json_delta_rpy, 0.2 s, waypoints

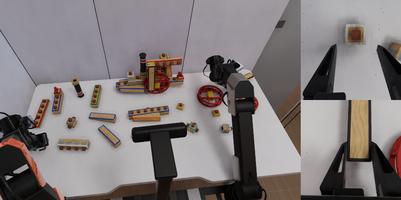R 512 -457 38, 29 -70 -65, -92 -39 0, 31. L 268 452 56, 49 10 -87, 20 -98 0, 55. Camera -175 45 830, 62 -7 -78, -11 -99 0

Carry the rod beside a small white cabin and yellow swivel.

{"right": {"position": {"x": 0.8, "y": 0.2, "z": 5.1}, "rotation": {"roll": -0.2, "pitch": -0.8, "yaw": -0.1}, "grip": 0.00}, "left": {"position": {"x": -0.1, "y": -0.1, "z": 0.2}, "rotation": {"roll": 0.0, "pitch": 0.0, "yaw": -0.1}}}
